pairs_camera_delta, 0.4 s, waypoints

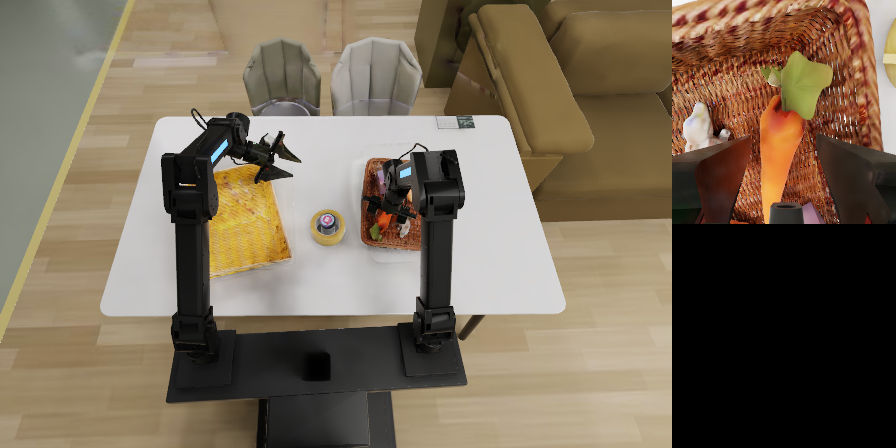R 153 -15 1138, -11 43 90, -93 -35 6, 54. L -121 -160 1010, 83 24 50, -52 67 53, 50. Camera 1052, 0 -47 -88

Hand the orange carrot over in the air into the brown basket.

R: position x=+1 y=-4 z=-9 rotation rx=-0.2 ry=+0.0 rz=+0.0 grip=+3 | L: position x=+0 y=+0 z=+0 grip=+1
